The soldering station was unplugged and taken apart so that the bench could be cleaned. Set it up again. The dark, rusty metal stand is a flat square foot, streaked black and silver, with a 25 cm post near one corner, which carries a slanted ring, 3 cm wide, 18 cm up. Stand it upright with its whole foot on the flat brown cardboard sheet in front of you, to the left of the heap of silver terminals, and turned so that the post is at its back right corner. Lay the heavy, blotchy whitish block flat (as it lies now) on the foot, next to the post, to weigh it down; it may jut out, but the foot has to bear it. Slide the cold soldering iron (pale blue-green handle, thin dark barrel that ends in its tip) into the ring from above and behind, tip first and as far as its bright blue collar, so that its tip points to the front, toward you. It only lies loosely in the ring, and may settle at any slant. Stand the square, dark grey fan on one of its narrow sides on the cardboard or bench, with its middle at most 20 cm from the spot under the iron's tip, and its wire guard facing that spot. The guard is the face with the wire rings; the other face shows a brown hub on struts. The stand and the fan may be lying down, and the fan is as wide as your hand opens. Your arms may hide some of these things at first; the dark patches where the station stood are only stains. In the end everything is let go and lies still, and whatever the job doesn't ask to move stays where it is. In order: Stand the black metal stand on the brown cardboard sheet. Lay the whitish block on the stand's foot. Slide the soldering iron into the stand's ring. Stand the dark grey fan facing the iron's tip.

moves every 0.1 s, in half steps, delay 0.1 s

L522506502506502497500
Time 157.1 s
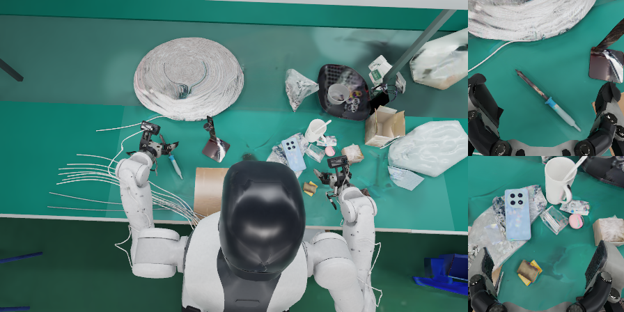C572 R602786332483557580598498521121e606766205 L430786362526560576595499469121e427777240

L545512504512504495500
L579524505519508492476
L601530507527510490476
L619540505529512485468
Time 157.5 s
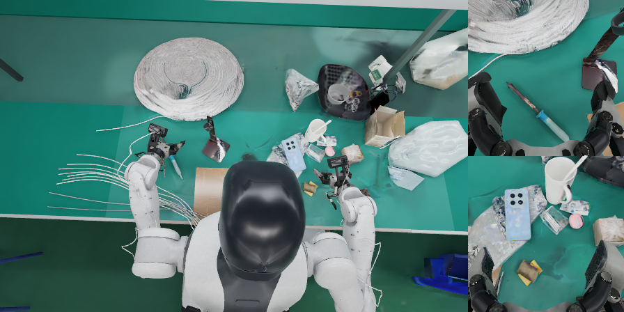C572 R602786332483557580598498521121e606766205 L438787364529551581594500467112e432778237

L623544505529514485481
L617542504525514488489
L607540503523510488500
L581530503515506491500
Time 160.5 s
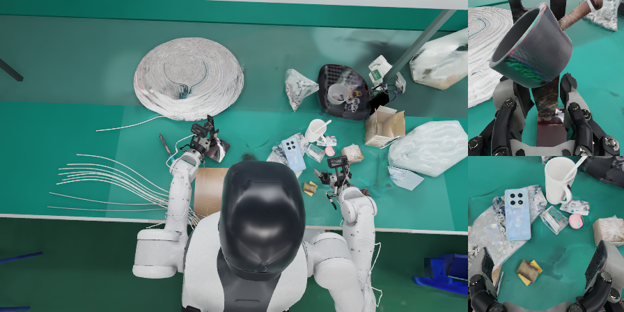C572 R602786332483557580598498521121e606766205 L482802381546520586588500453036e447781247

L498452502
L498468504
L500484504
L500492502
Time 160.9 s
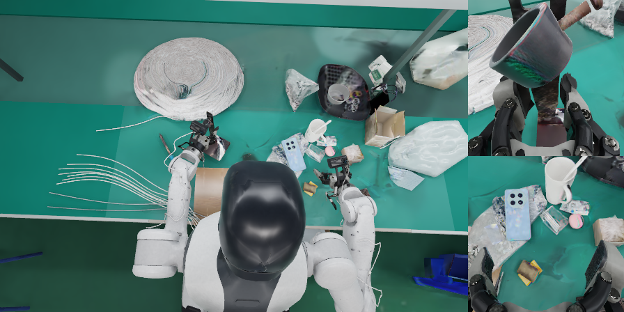C572 R602786332483557580598498521121e606766205 L482796381546519586588500453036e448781247

L500492502
L500492502
L500494502
L500494502
L500496502
hold
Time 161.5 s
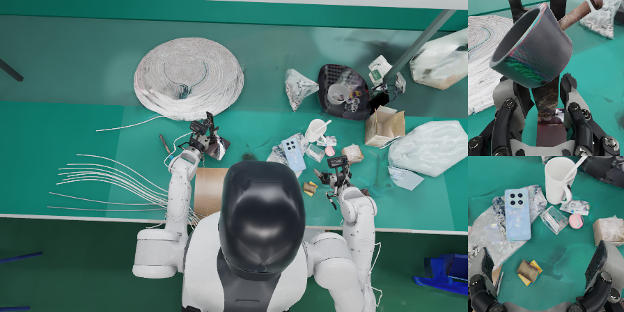C572 R602786332483557580598498521121e606766205 L482796381546519587588500453036e448781247

hold
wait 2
L506500479500512500490
L511500461500524500490
L512504433500538502490
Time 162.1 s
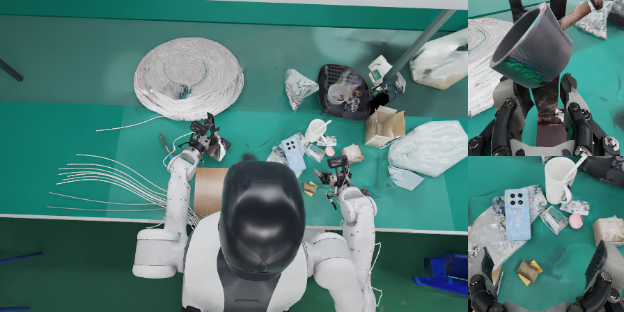C572 R602786332483557580598498521121e606766205 L483795380550518585586500449036e447781246

L516506414500550502490
L518508406498556504490
L518508404498558504490e396472507
L519510402500558502490e391464520
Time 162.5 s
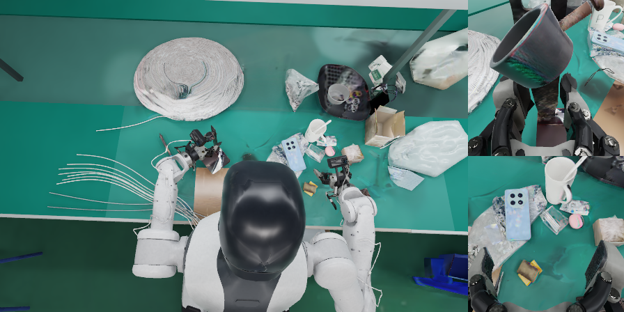C572 R602786332483557580598498521121e606766205 L488794360579517559560500420035e432778245

L519512402500560504490
L523510400498560502490
L521512398498560504490
L518520404499550506490
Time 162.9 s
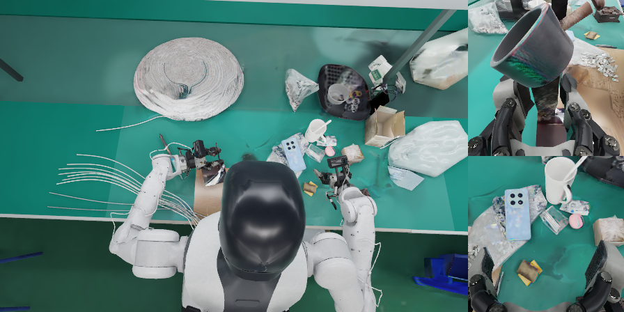C572 R602786332483557580598498521121e606766205 L493794340597516520520501402035e410767253

L515524416499542506490
L510534451498524504490e479466540
L501544486498508504490
L496538498
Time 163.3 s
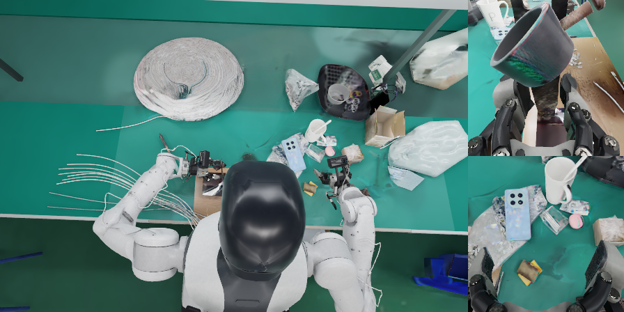C572 R602786332483557580598498521121e606766205 L496799326598518496496501400035e401757264

L498526500
L498512500e493488515
L498506500e491484513
L496504500
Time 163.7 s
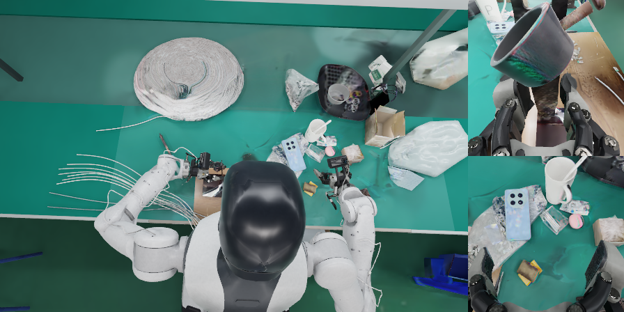C572 R602786332483557580598498521121e606766205 L496803326598518496496500400035e401757266

hold
L496502502
hold
L498506500
L498508500
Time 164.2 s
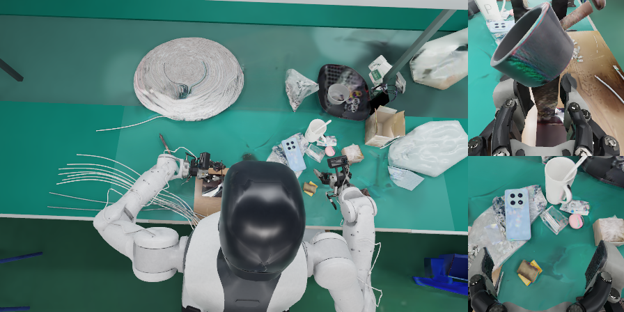C572 R602786332483557580598498521121e606766205 L496803326598519496496500400035e401756267

L500510500
L502508500e494484519
L502508500e492478523
L498512498
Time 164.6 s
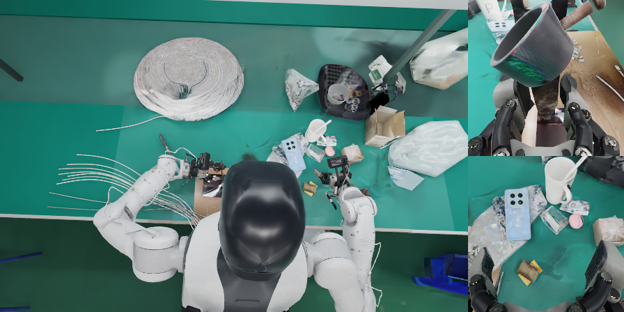C572 R602786332483557580598498521121e606766205 L496804326598518497497500400035e400755268

L498512498
L500510500
L500510500e497488514
L500514498e498486518
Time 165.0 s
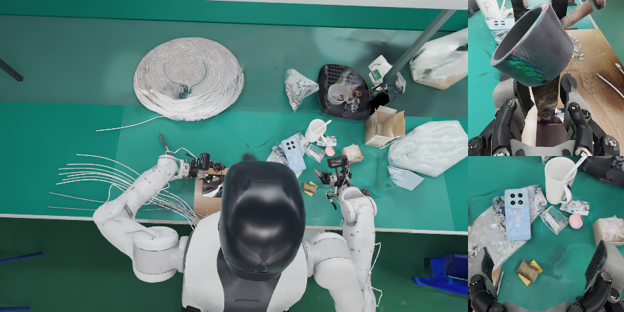C572 R602786332483557580598498521121e606766205 L496805326598518497496500400035e400753270

L498516496
L500500500500500500490
hold
hold
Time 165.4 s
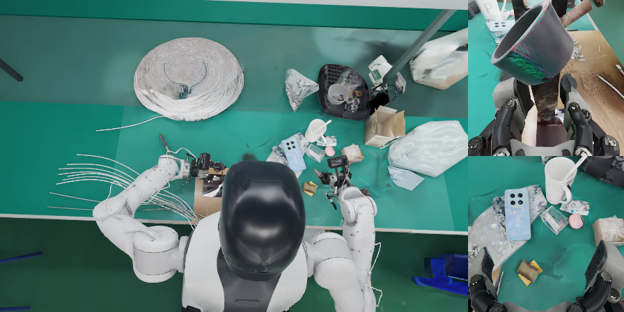C572 R602786332483557580598498521121e607766205 L496805326598517496496500400035e400752272

hold
R519512510490500497500 L500502500500500500540
R540522521478500496500 L500502500500500500540
R559528535469500493500 L500504498500500500539
R568530542465500491500 L500504498500500502519
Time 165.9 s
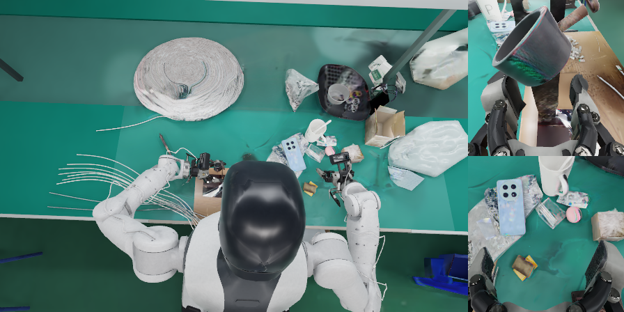C572 R607790335484567573598500521121e613765212 L496805326599517497496501400067e400751272

R572532546461500489492 L478496500500500502505e487476511
R574532546461500489492 L456488500e477464508
R576530545461500489492 L432474504
R576532545459500490500e556426615 L422462503502502504500
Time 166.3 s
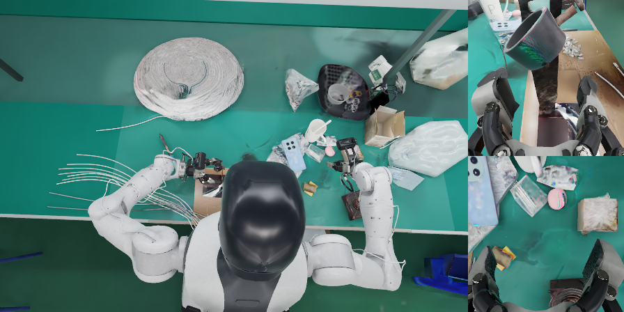C572 R621798342489586550598500522114e628758233 L490803326599517497497501400079e397747273

R576530545461500489500e533438622 L401468517512510521500
R582528543461500487500 L386478528521518536500
R573526548465502491500 L379478541528520544500
R565526554467502495500 L377484541530522546500
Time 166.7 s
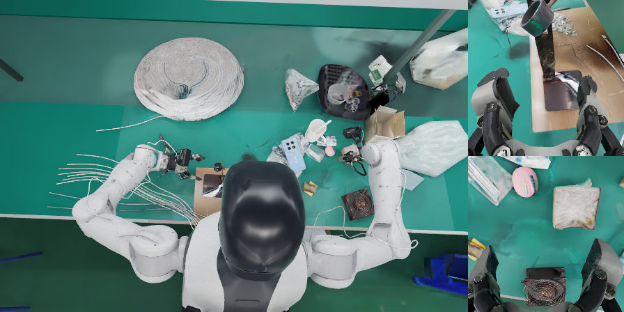C572 R637807350496597522597499523112e632749257 L470798329593535490486509401079e390736272

R552522544474502496500e464468616 L383486539532524549500e483432514
R543512536482502496500 L387488540533524551500e485434511
R526504520492502497500 L401490535535526551491
R503498510 L414494532535526551491
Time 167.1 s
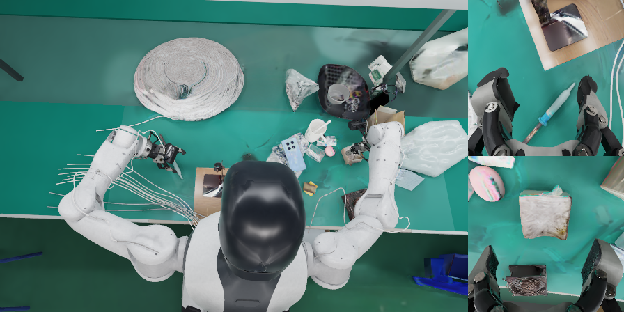C572 R648812357500600505597499522112e625745278 L445798336571569486462521410077e387724274

L424496527535526551488
Re512480499 L428494526533526551492
Re514478499 L436496522528524546491
R510498497 L446496521526522540494
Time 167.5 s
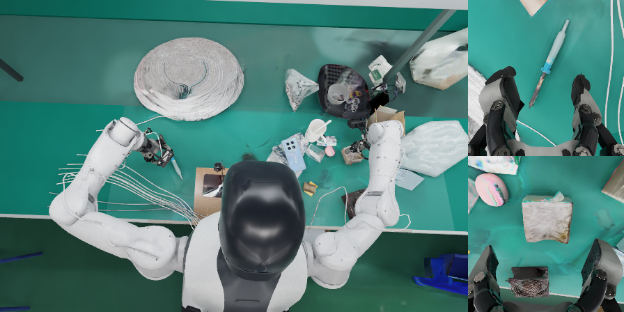C572 R647812358499600505598500522112e625743280 L428798342538592495437522425063e385717272

L461498514519516528495
R494502501 L475498508512510519500
R498502498 L486500503507504509500
Re510484497 L496500500
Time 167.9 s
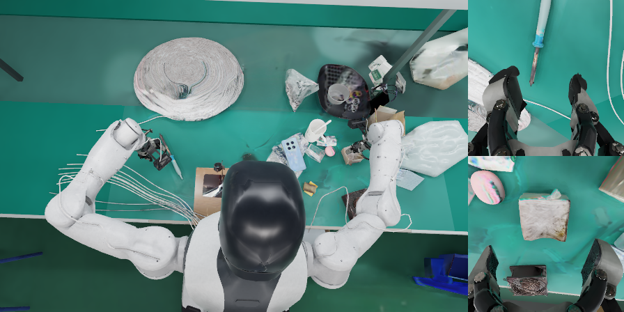C572 R647811358499600505598500522112e625742279 L421798344520598504426518435058e384715271

Re508486499
R504498498
hold
hold
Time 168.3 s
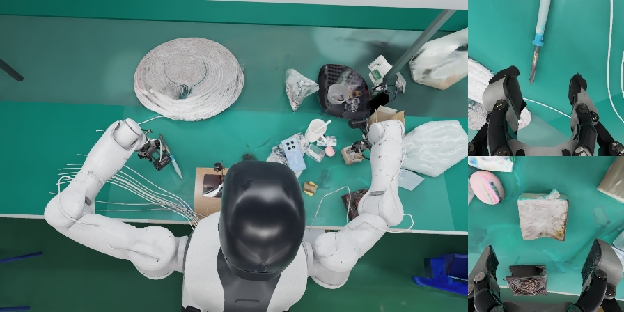C572 R648811358500600505598499522112e626741279 L421798345519598505426518435058e384715270

hold
hold
hold
hold
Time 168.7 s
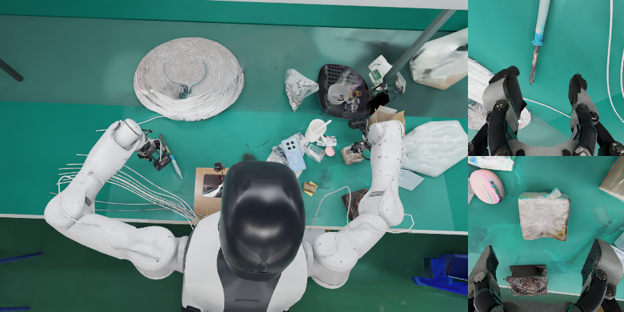C572 R648811357499600505598500522112e626741279 L421798344519598505426518435058e384715270

R500522502
R502544502
R500562498
R498568496
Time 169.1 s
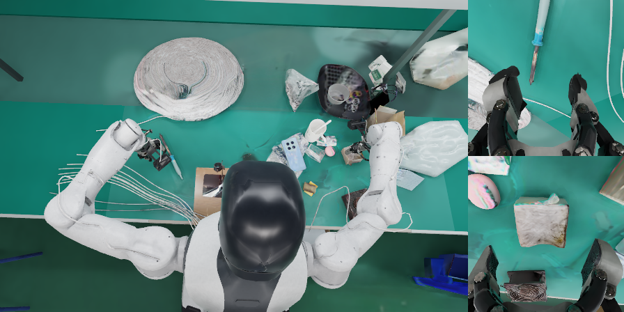C572 R648816358500600506598499522112e625742280 L421798344519598505426518435058e384715270

R496558496
R496546496
R498536498
R498532500
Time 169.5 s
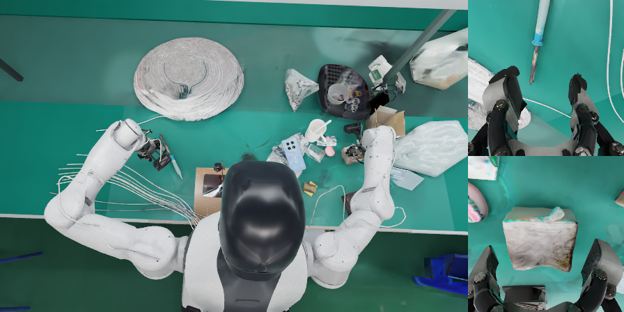C572 R648827358500600505598499522112e621744284 L421798344519598505426518435058e384715270

R496520500500498500460
R496508500498498502460
R498502498498500500460
R498502498500502500460e504496500
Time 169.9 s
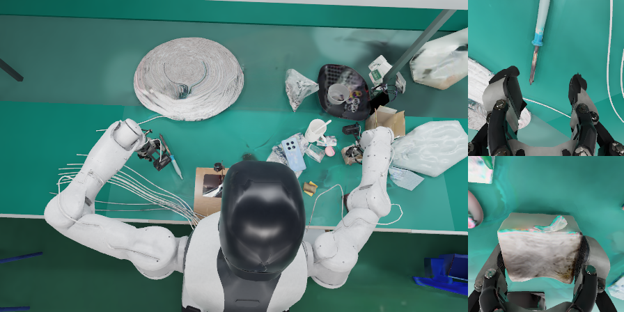C572 R648830358499600505598500522088e619744286 L421798344519598505426518435058e384715270

R498502498500498500460
R500502498498498500460
R500490498
R500478498
